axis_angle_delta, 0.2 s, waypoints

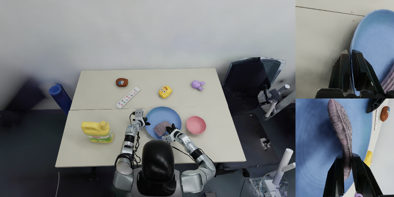R 352 -77 56, 63 48 -62, 52 33 79, 10. L 429 69 31, 69 -35 -64, -12 -92 37, 4. Camera -103 40 1098, 55 2 -84, 5 -100 1

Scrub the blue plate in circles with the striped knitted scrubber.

right position: 0.4 1.8 0.2; rotation: -0.17 -0.70 0.69 1.0; gripper: 0.0
left position: 0.0 0.0 0.0; rotation: -0.21 0.29 -0.94 0.1; gripper: 0.0
